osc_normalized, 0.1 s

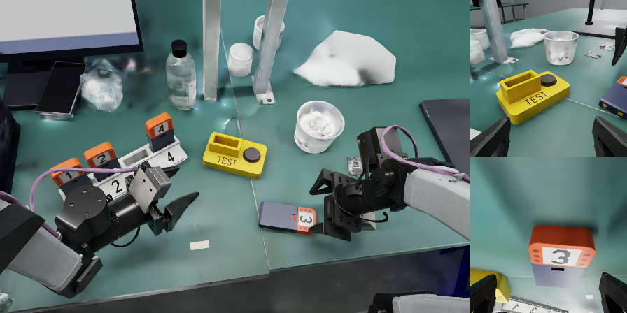R 233 -257 51, 20 41 -89, -96 27 -9, 75. L 298 1 107, 48 -87 -12, -88 -48 -1, 60. Camera -1 -1 707, 49 -15 -86, -16 -98 8

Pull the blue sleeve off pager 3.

[0.003, -0.002, 0.003, 0.000, 0.000, 0.000, -0.68, 0.000, 0.000, 0.000, 0.000, 0.000, 0.000, -0.31]
